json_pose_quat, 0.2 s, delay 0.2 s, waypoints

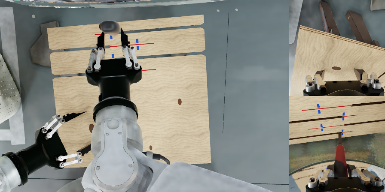R 565 -23 316, 72 13 -68, -3 99 16, 29. L 364 63 222, 26 -60 -76, 92 39 0, 66. Camera 529 -159 954, -13 13 -98, -4 -99 -12
{"right": {"position": [0.565, -0.023, 0.316], "rotation": [0.394, 0.017, 0.915, 0.079], "gripper": 0.029}, "left": {"position": [0.364, 0.063, 0.222], "rotation": [0.290, 0.517, 0.783, -0.189], "gripper": 0.066}}

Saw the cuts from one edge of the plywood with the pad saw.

{"right": {"position": [0.565, -0.033, 0.375], "rotation": [0.381, 0.017, 0.921, 0.076], "gripper": 0.000}, "left": {"position": [0.357, 0.073, 0.207], "rotation": [0.276, 0.519, 0.789, -0.180], "gripper": 0.065}}
